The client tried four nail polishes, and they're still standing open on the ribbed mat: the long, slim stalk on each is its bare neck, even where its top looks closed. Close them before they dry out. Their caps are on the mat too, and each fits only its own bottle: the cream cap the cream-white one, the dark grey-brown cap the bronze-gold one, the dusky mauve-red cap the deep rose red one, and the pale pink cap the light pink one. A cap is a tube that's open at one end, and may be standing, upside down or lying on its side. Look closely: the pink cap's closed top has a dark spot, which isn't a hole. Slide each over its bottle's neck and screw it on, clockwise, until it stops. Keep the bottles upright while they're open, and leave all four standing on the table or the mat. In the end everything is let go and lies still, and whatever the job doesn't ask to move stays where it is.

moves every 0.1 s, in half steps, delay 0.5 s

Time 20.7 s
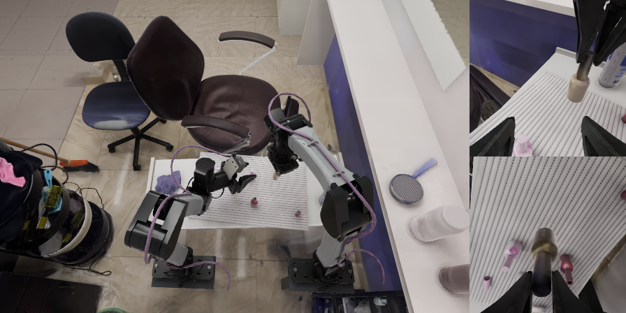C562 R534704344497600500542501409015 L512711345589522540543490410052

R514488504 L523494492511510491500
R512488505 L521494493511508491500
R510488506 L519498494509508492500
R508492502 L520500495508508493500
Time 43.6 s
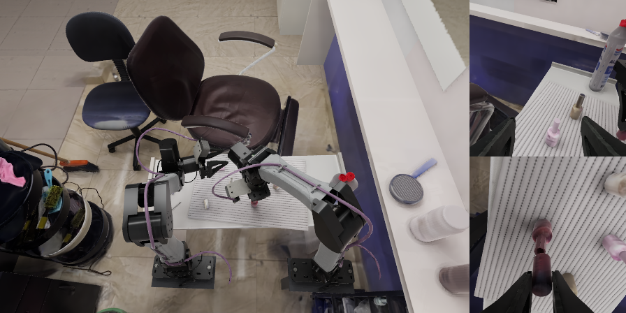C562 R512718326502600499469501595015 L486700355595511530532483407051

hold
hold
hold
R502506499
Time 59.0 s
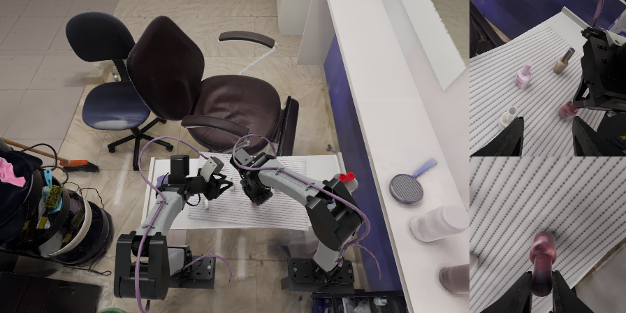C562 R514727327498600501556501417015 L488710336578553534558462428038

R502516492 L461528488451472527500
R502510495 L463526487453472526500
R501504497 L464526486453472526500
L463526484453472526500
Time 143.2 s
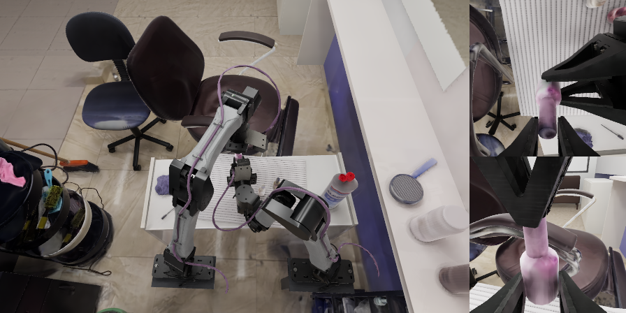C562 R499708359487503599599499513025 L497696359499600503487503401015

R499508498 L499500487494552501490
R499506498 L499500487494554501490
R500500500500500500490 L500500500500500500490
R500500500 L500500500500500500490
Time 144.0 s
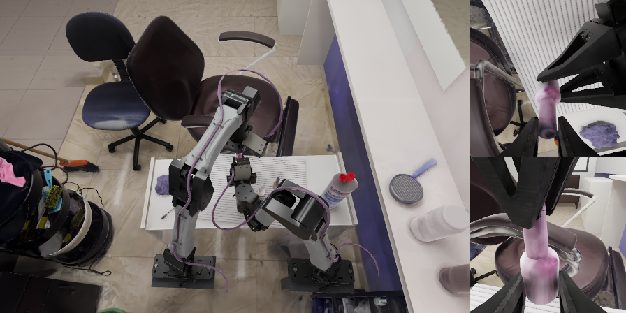C562 R499708360488503599599499512025 L497696360500600504461503408015

R500500500500500500528
R502498499500500500524
R504486500506504506500 L502500503
R507482501507504508500 L501500506
R507482501507504508500 L502500508
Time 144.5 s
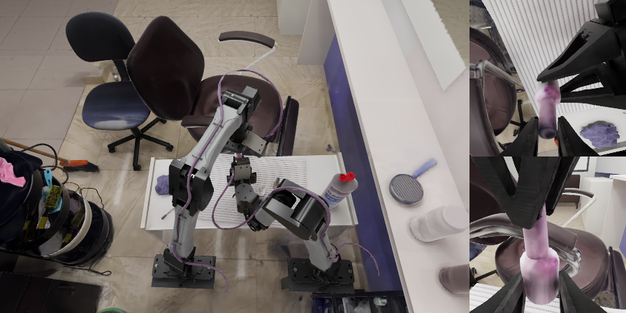C562 R498709360487504599599499513028 L497696360499600504462503408015

R507482484506504506500 L502500508
R508486470505504504500 L502500508
R511478446 L502500508
R509462426505502504500 L502500508
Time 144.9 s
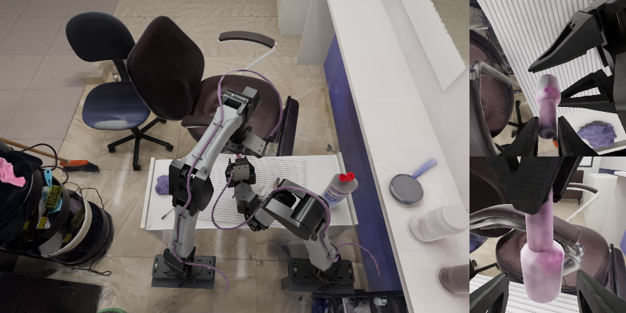C562 R498711360485507599599496515051 L497696359499600502462501408015

R507452443507504508500 L502500508
R512446443508506509500 L503514510
R516452438504508507500 L502530512
R519462439503506505500 L504532516
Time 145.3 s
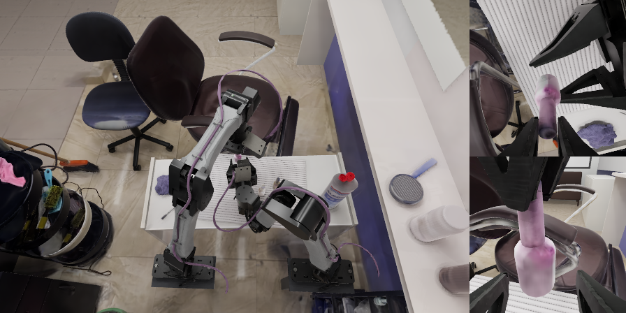C562 R499711358486506599599496514051 L497696359499600502462501408015

R515484437503506505500 L510552531507500496490
R516516438502508503500 L518568547511500491490
R518528446501508502500 L519568554513500490490
R514516467501506502500 L522576559516500488490
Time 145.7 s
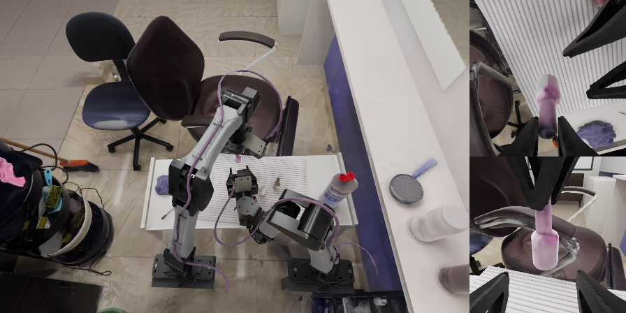C562 R499707347485505599599497515051 L496697358498600500462500408015

R513496490501508506500 L524578562516498488490
R508488498502506508500 L523584561515498489490
R506488499501504506500 L522564559516498488490
R503490498503504505500 L522564556515498489490
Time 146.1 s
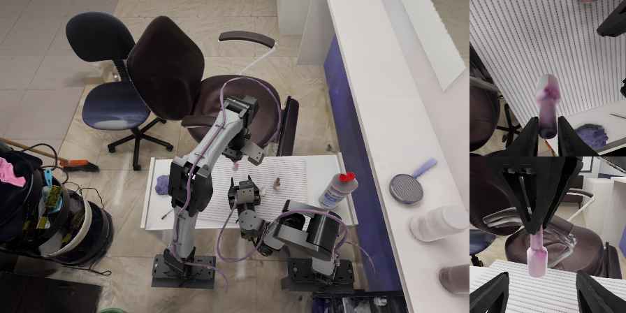C562 R500707337484504599599497516051 L495705354495600494461492408015

R503490498503504505500 L520566551513498490490
R503492498 L519566549511498491490
R502496499 L517564546509498492490
L517558546509496492490
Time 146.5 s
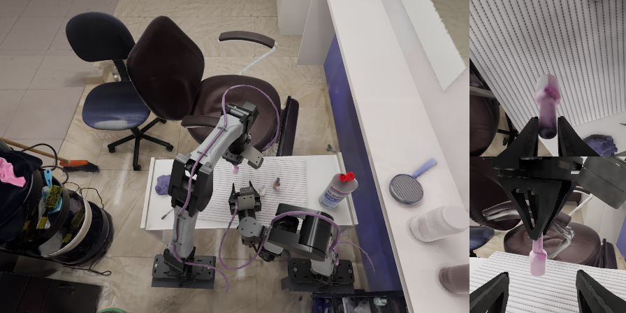C562 R501709334486504599599496515051 L495712356496600495460493408015

L516554544511496491490
L515548542511496491490
L515548540509498492490
L516546541509498492490
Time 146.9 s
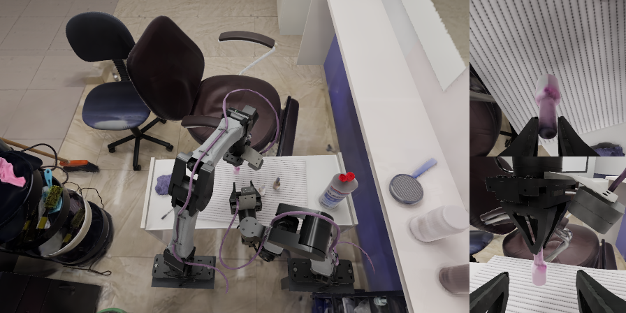C562 R502708334488503599599499512051 L496718357496600496460495409015

L516544541509498492490
L514546538509498492490
L513544536508496493490
L513540536508496493490
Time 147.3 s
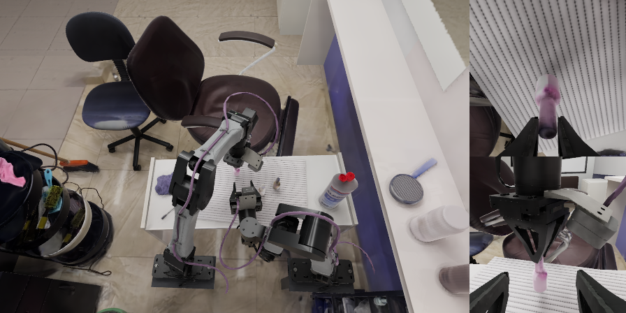C562 R502707334488502599599499512051 L496721358497600496460495408015

L514536538510496494490
L513534539510496494532
L513536539510496494532
L512530534509498495525
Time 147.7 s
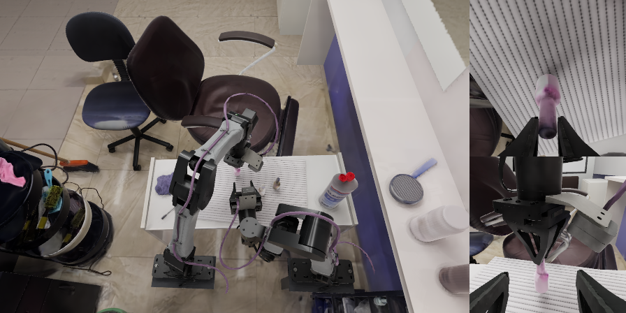C562 R502707334488502599599499512051 L496723358497600496460495409015

L511520528509498495500
L510508522509498495500
L508500514507500496500
L505498509
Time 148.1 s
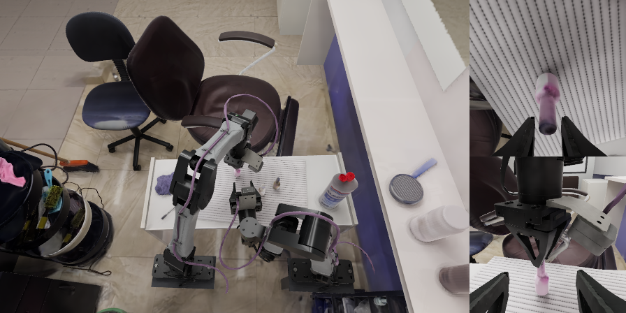C562 R502708334488503599599499512051 L496725359497600497460496408045

hold
hold
hold
hold
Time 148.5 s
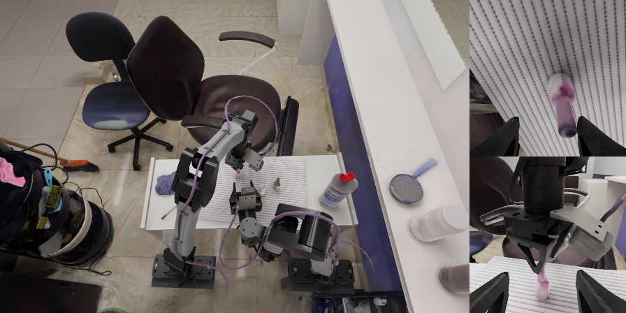C562 R502708334488503599599499512051 L497728362499600500461499408045

L499480498
L499462498
L499436498
L500412500
L497404495
L493406488
L490436483494500501500
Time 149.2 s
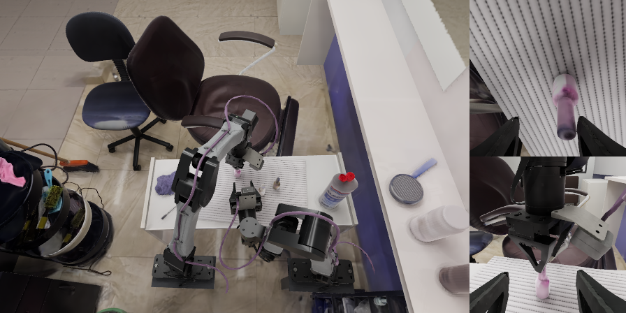C562 R502708334488503599599499512051 L498727362499600500461500408045

L488462479492500502500
L491482480493500504500
L494486485
L497486490
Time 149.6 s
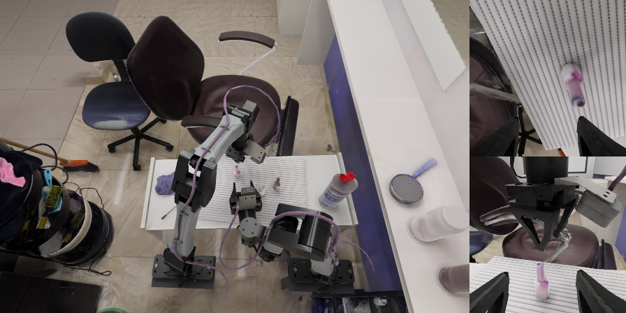C562 R502708334488503599599499512051 L499715365501600503461503408045

L499486494
L500488496
L499490498
L500492500
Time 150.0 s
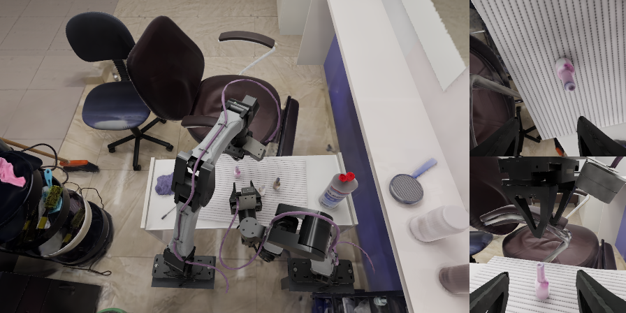C562 R502708334488503599599499512051 L498712363500600500461500408045

L500494500
L501494502
L498496501
L498496501
